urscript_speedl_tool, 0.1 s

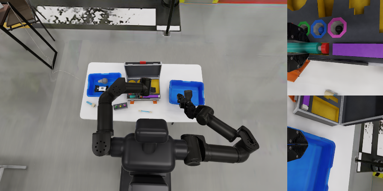R 286 1125 373, -10 71 70, 99 0 15, 0. L -78 1255 410, -28 96 -1, 2 -1 -100, 23. Camera 1330, 0 95 32, 100 0 0

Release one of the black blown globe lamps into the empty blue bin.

speedl(in_tool([0.000, 0.000, 0.000, 0.00, 0.00, 0.00]), a=5) # right
rq_move(255) # right
speedl(in_tool([-0.024, 0.006, -0.115, 0.17, 0.08, 0.04]), a=5) # left
rq_move(232) # left
